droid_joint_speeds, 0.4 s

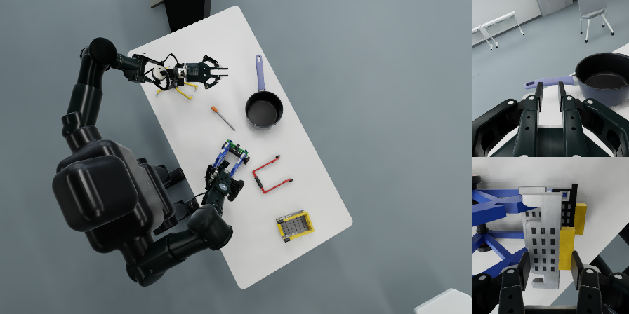R joints 112 -4 -45 87 68 -7 -32, 309 -60 133, -4 18 -98, -88 -47 -5, 47. L joints -61 48 11 -80 -78 -23 -14, 536 291 218, 90 -32 -28, -40 -87 -30, 24. Camera 320 -207 1512, 7 13 -99, 88 -47 0

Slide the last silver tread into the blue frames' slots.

[-0.09, 0.08, -0.01, -0.17, -0.01, 0.03, -0.05, 0.98, 0.00, 0.00, 0.00, 0.00, 0.00, 0.00, 0.00, 0.73]
